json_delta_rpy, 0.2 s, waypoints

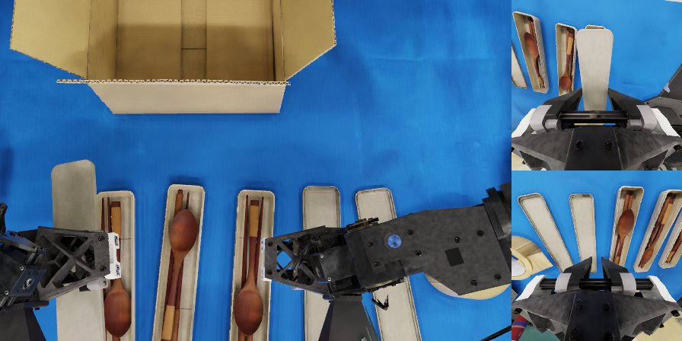R -121 -73 85, -3 9 -100, 2 100 9, 16. L -132 210 119, -3 -8 -100, -16 98 -7, 55. Camera -135 12 681, 21 -2 -98, 1 -100 2

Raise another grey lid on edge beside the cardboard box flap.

{"right": {"position": {"x": 2.6, "y": 1.6, "z": -16.0}, "rotation": {"roll": -1.7, "pitch": -0.7, "yaw": 1.6}, "grip": 0.28}, "left": {"position": {"x": -1.3, "y": 5.9, "z": -25.0}, "rotation": {"roll": 5.0, "pitch": -2.6, "yaw": -3.5}, "grip": 0.70}}
